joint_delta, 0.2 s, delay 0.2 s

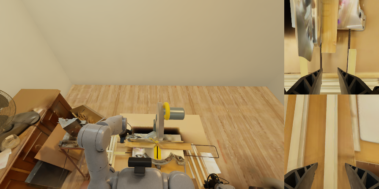R joints 12 59 -39 -101 26 19 44, 76 -517 30, 42 7 -91, 15 -99 0, 37. L joints -67 -90 82 -120 -95 7 -36, 322 156 233, 1 0 -100, -100 -2 -1, 20. Camera -80 -26 1239, 66 4 -75, 3 -100 -2

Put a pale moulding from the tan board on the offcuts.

R509497488508496496494499 L500500500500500500500501
